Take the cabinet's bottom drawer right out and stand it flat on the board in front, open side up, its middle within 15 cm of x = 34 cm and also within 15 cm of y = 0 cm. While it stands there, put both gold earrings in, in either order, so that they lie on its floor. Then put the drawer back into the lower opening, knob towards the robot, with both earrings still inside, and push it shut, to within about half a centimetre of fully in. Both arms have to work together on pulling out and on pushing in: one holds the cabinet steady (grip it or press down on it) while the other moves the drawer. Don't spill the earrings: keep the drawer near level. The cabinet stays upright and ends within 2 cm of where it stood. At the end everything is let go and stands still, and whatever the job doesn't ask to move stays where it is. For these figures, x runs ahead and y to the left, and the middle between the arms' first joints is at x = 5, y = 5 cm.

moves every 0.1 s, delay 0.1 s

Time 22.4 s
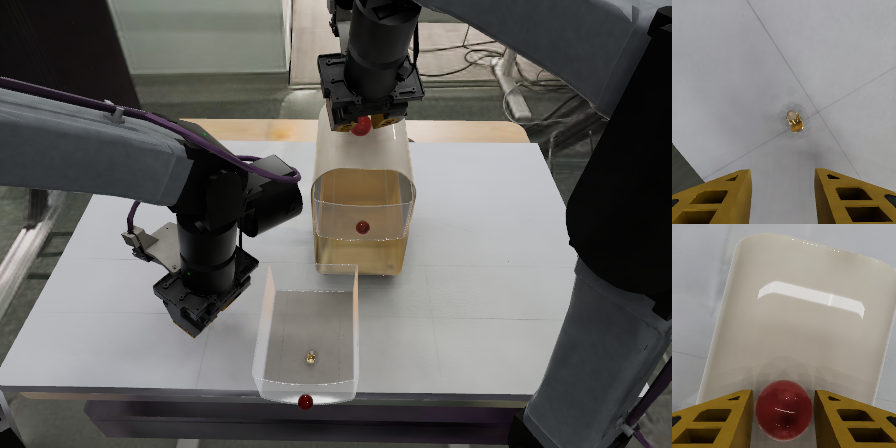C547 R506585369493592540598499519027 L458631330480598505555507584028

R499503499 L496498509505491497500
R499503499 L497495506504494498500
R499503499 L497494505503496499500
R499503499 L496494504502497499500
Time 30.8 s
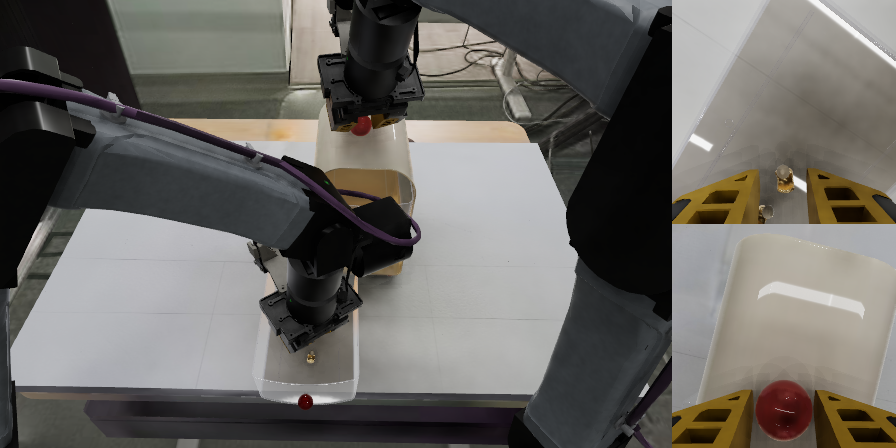C547 R506585369493591540598499519027 L490638327490599513584501554020

R499503499
R499503499 L500493500
R499503499 L500486499
R499503499 L500470497
R499503499 L501454495501502500500
R499503499 L503442485508506497511
R499503499 L503435476514511493511
R499503499 L499442464522516491515
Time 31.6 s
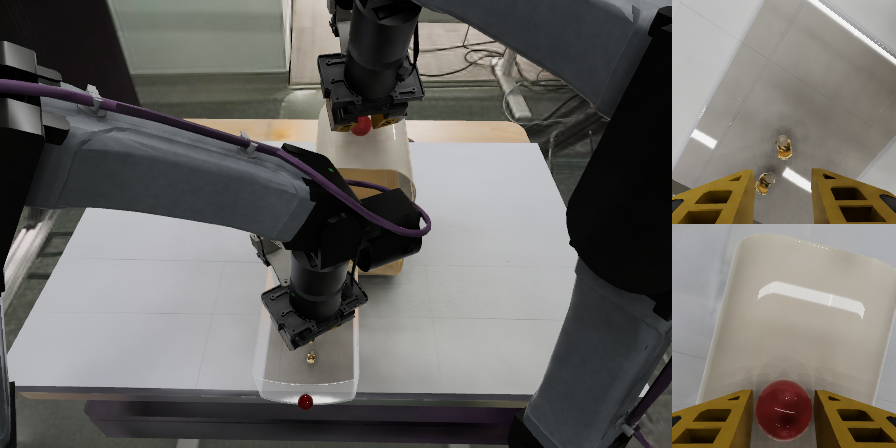C547 R506585369493591540598499519027 L492631324493599515587499550028

R499503499 L492457459527518492510
R499503499 L490476458531518492509
R499503499 L498485463533517488505
R499503499 L503493471533515484500
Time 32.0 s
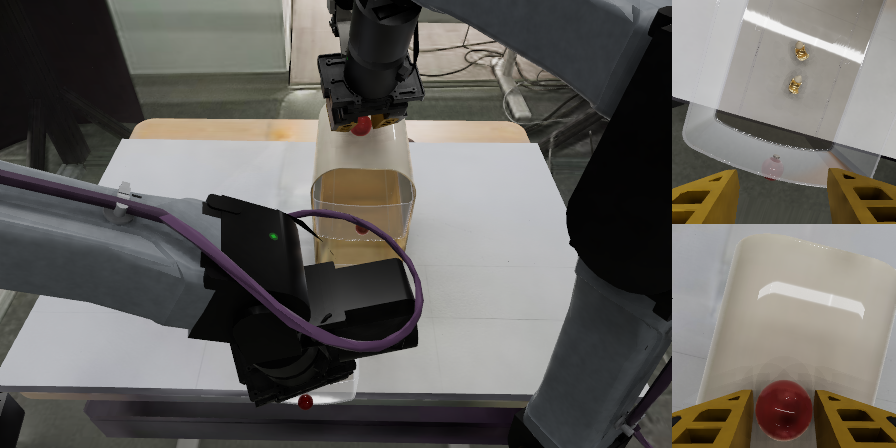C547 R506585369493591540598499519027 L488622303506592538597485520044

R499503499 L506496478532514481500
R499503499 L508495489526509482500
R499503499 L511491497521505482500
R499503499 L515484505514501483500
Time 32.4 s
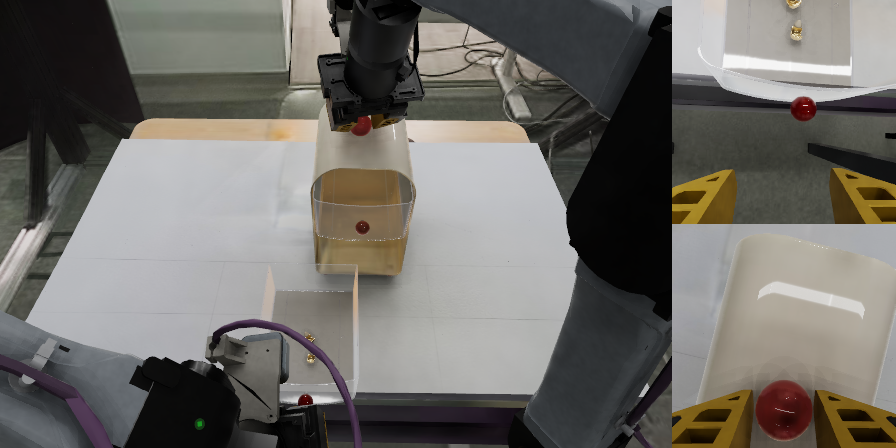C547 R506585369493591540598499519027 L486628293522581555597476497044

R499503499 L513482509510498486500
R499503499 L510481508507498489500
R499503499 L508482507506498491500
R499503499 L506484506505498492500
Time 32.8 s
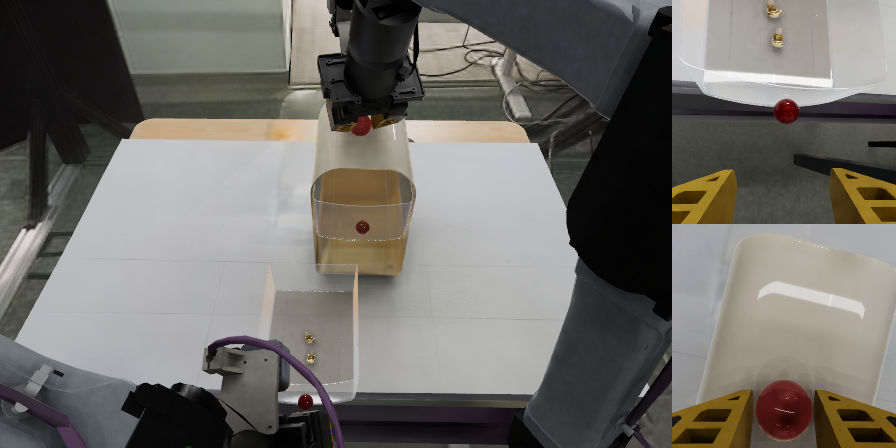C547 R506585369493591540598499519027 L488627294526577558596471496044

R499503499 L506484506505498492500
R499503499 L505486505504499494500
R499503499 L503490503503499496500
R499503499 L501495502
